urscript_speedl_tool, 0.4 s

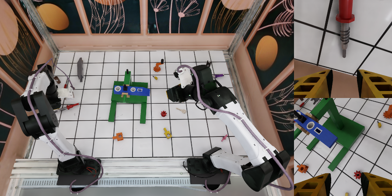R 114 698 434, -56 67 49, 79 24 57, 37. L -468 880 463, -21 98 -3, 36 5 -93, 29. Camera 967, 1 87 49, 100 -1 0

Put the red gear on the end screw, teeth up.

speedl(in_tool([0.000, 0.000, 0.000, 0.00, 0.00, 0.00]), a=5) # right
rq_move(152) # right
speedl(in_tool([0.001, 0.000, 0.001, 0.00, 0.00, -0.01]), a=5) # left
rq_move(174) # left
